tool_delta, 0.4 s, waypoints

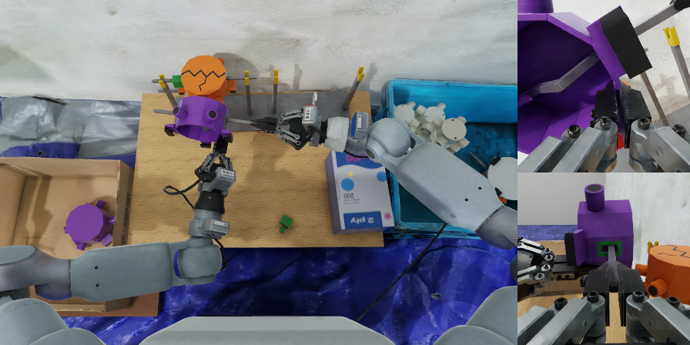R -21 753 339, -99 4 17, 16 -4 99, 7. L -96 785 330, 14 -5 99, 88 46 -10, 4. Camera 1184, -2 96 28, 100 2 0

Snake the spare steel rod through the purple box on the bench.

R500505515502500500493 L500500500500500500496
